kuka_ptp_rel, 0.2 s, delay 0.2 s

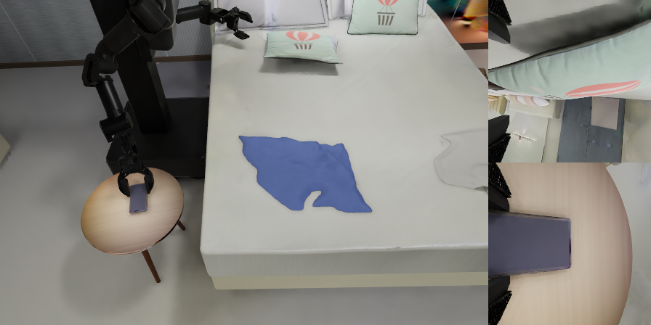R joints 52 -4 -42 -83 -66 8 -13, -129 -655 -101, 11 -63 -77, -99 -17 0, 76. L joints 16 21 37 -88 119 65 8, 403 346 136, 84 -50 -21, 23 -1 97, 82. Camera 400 -1508 1110, -3 65 -76, 100 0 -5

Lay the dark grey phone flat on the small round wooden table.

R: PTP_REL {A1 0.24, A2 -0.48, A3 0.71, A4 0.11, A5 -0.83, A6 -0.47, A7 -0.24}
R: GRIP(82.4)
